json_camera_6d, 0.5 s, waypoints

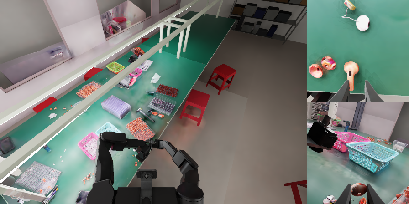R -100 356 1193, -99 -10 -6, 7 -90 44, 17. L -105 484 1161, -24 69 68, 61 -44 66, 16. Camera 1215, 1 -66 -75
{"right": {"position": [-0.100, 0.356, 1.193], "rotation": [0.094, -0.429, -0.898, 0.068, -0.898, 0.436], "gripper": 0.017}, "left": {"position": [-0.105, 0.484, 1.161], "rotation": [-0.759, -0.570, 0.316, 0.607, -0.443, 0.659], "gripper": 0.016}}

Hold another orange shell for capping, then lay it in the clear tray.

{"right": {"position": [-0.100, 0.356, 1.193], "rotation": [0.094, -0.429, -0.898, 0.067, -0.898, 0.436], "gripper": 0.013}, "left": {"position": [-0.107, 0.492, 1.161], "rotation": [-0.757, -0.570, 0.319, 0.607, -0.435, 0.665], "gripper": 0.016}}
